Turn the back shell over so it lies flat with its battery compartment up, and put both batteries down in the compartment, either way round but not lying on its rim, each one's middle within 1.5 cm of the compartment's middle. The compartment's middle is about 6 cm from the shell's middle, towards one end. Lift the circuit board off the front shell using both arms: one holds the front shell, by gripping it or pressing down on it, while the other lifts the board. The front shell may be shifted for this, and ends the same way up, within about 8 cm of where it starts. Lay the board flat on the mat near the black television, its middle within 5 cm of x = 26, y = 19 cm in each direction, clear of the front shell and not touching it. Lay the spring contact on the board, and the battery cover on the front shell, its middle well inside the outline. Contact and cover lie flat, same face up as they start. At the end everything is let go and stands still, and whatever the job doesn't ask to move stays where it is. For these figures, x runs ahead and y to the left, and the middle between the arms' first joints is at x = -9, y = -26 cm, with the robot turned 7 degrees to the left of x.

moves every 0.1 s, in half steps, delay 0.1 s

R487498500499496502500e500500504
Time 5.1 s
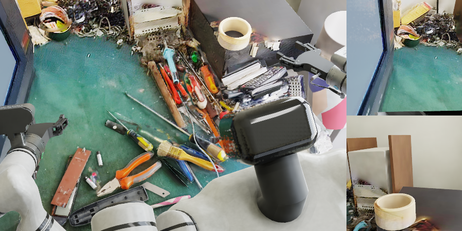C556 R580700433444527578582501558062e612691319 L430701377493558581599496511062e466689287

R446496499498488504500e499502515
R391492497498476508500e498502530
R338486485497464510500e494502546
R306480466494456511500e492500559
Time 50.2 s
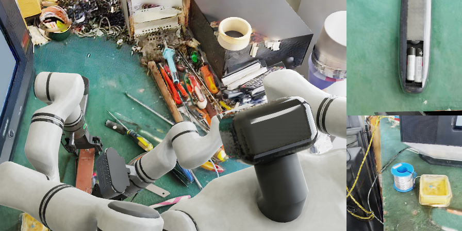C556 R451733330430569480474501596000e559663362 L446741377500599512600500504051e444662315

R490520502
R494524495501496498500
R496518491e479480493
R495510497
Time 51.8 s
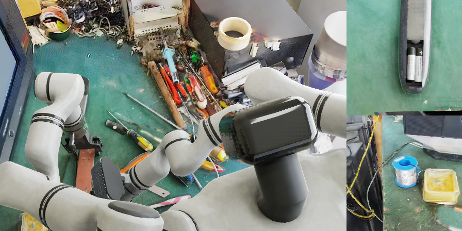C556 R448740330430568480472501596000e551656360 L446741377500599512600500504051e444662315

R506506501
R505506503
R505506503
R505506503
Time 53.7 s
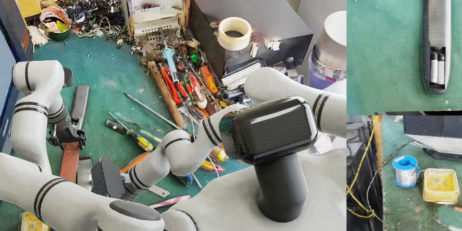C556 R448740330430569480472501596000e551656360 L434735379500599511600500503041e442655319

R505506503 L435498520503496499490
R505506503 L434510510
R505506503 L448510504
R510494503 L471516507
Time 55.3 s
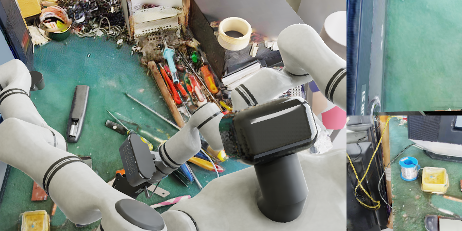C556 R467724334433571478470500595000e566646377 L419742382499599512600500505041e448649329

R508486502
R507486504499500502500
R508486502
R508486502e519504508
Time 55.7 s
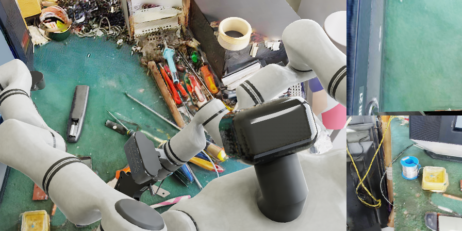C556 R469723335433571478469500595000e568645378 L419742382500599512600500505041e448649329

R506488501e517506507
R502492501
R497494501
R496494498
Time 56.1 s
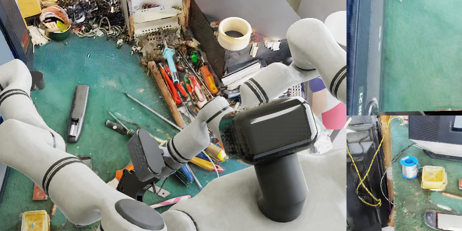C556 R470722335433571478470500595000e570645379 L419742382500599512600500505041e447649329

R496494498
R496494498
R498496499
hold
hold
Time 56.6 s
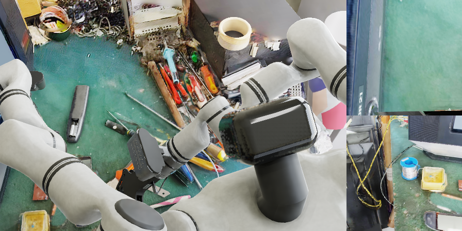C556 R470721335432570478469500595000e570646379 L419742382500599512600500505041e447649328

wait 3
R509496509499502502540 L500498500500500500514
R517494520501504503540 L500496500500500500510
R531492541501512503540 L499488502499500502506
R542490554499518502533 L498480504
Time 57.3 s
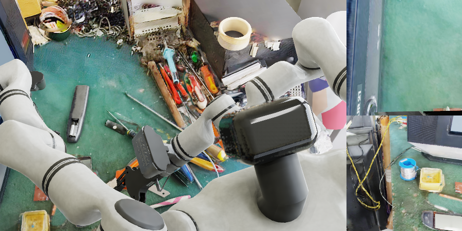C556 R473719338430569480472499596042e576647381 L419741381500599511600499505050e447649328

R544492555499516502520 L499478506502500501500
R544490555501516503509 L507476504502494501500
R545488557499518502500 L518472505502488501500
R547490561499520502500 L522472505504488502500
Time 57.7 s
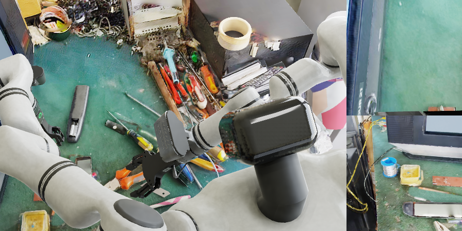C556 R482717349427567488482499598062e588649383 L422736383499599512599499510050e445650325

R531496541500514500500 L509484500501494503500
R532496537500512500500 L519492503501490503500
R539488546499514502500 L536492510503480504500
R546490558501518503500 L545494513504482502500
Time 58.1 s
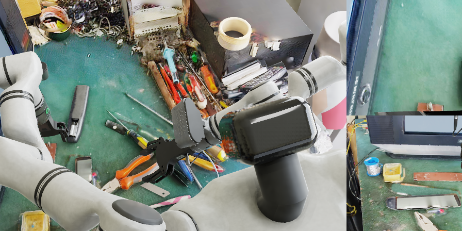C556 R491714359425566496493498600062e601650383 L428733384496599514597501523050e443653322

R547490556501518503500e566508490 L544498507502480501500
R550490556499518502500 L546496511504480502500
R549492557499518502500 L548496512504482502500
R547490556501518503500 L549498510504480502500
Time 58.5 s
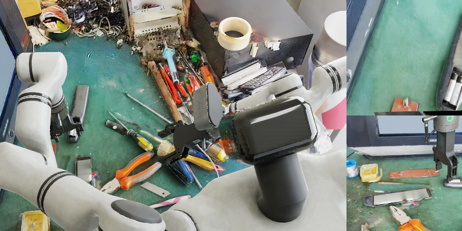C556 R499712368424565504503498600062e612649381 L436732385493599515593501537050e445656321

R548488555499518502500 L548496512504480502500
R550488556499518502500 L553496512504480502500
R531494536499512502500 L533496510502488501500
R532496535499512502500 L533496510502492501500
